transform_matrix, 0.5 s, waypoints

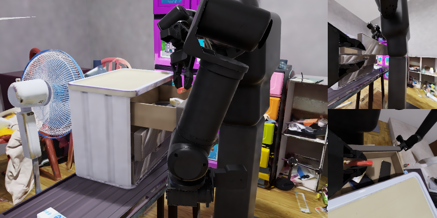R 172 113 327, -29 47 -84, 94 0 -33, 21. L 20 348 216, 43 -90 0, 0 0 -100, 34. Camera -286 998 540, 50 -82 -29, -85 -52 0
right matrix: 0.154 0.945 -0.290 0.172 0.884 0.000 0.467 0.113 0.441 -0.328 -0.835 0.327; gripper: 0.021
left matrix: -0.902 -0.002 0.431 0.020 -0.431 0.003 -0.902 0.348 0.001 -1.000 -0.003 0.216; gripper: 0.034

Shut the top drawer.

right matrix: 0.244 0.964 -0.107 0.195 0.848 -0.158 0.506 -0.016 0.471 -0.214 -0.856 0.350; gripper: 0.000
left matrix: -0.902 -0.002 0.431 0.030 -0.431 0.003 -0.902 0.314 0.001 -1.000 -0.004 0.215
